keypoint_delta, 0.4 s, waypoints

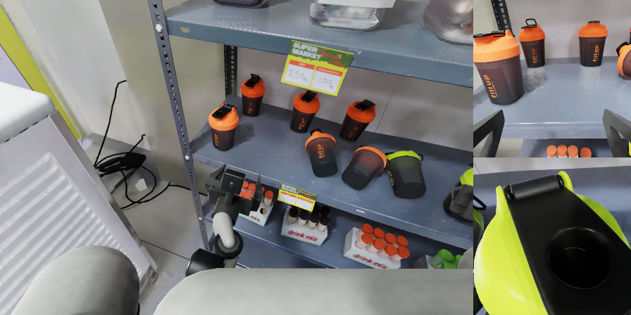R 579 462 321, 38 50 78, 90 -1 -43, 78. L 17 458 387, 30 -4 95, 95 10 -29, 89. Base. Camera 532, 1 72 70, 100 -1 0

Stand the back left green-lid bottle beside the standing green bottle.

R500500502511500492484501506 L499499500506502498498501503 B500500500
